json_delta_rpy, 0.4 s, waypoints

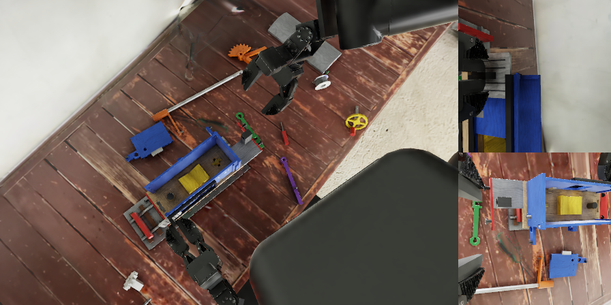R 363 -263 206, 19 50 -85, 97 -22 9, 70. L 304 126 111, 95 -15 -27, -16 -99 -2, 10. Camera 180 48 953, 18 -20 -96, -75 -66 0

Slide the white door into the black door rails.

{"right": {"position": {"x": 0.1, "y": 0.2, "z": 0.1}, "rotation": {"roll": 0.4, "pitch": 0.4, "yaw": -0.1}}, "left": {"position": {"x": -2.1, "y": -14.0, "z": 0.3}, "rotation": {"roll": -0.5, "pitch": -0.5, "yaw": 0.4}, "grip": 0.00}}
